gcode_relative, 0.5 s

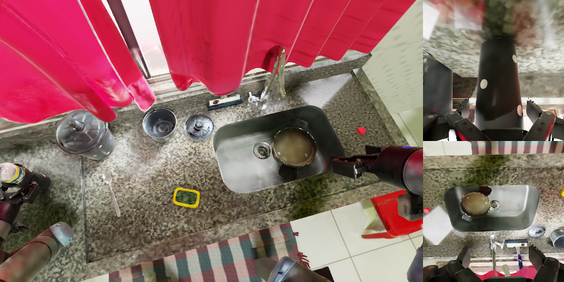R 373 -368 408, 48 -1 -88, 1 100 0, 88. L 627 575 125, 91 -10 -41, 11 99 0, 87. Camera 289 -16 919, 36 -9 -93, -25 -97 0

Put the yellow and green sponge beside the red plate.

T2 G91 G1 X-63.8 Y-26.6 Z73.7 A2.5 B1.8 C-6.2 S87.6
